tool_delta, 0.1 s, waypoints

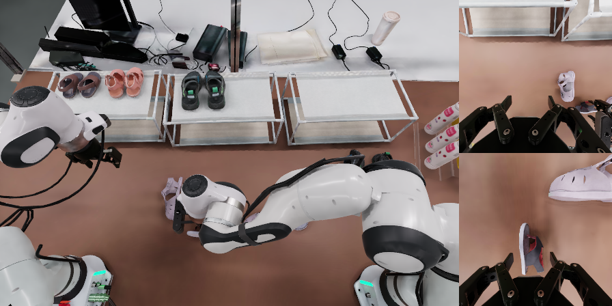R -88 965 172, -1 99 -14, -3 14 99, 85. L -422 760 342, 0 100 0, 100 0 0, 83. Camera 1012, 0 89 46, 100 0 0

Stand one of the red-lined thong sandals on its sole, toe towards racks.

R507501508499500502499 L500500500500500501501
